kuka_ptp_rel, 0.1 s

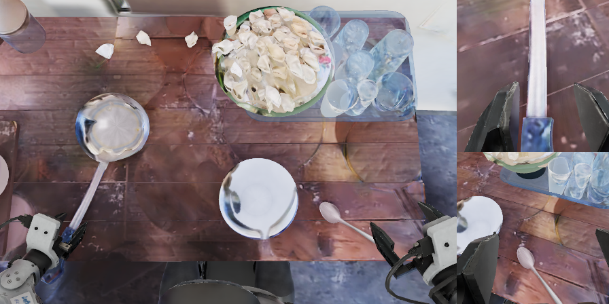R joints 38 -61 -98 -35 71 80 52, 165 -277 244, 74 33 -58, 38 -92 -3, 80. L joints 37 44 45 -20 -26 30 -52, 161 317 37, 67 -28 -69, -37 -93 2, 45. Camera 150 -7 865, 19 0 -98, 0 -100 0

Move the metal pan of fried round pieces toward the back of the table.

L: PTP_REL {A1 -0.22, A2 -0.15, A3 -0.48, A4 0.78, A5 0.42, A6 -0.77, A7 -0.07}
L: GRIP(43.9)
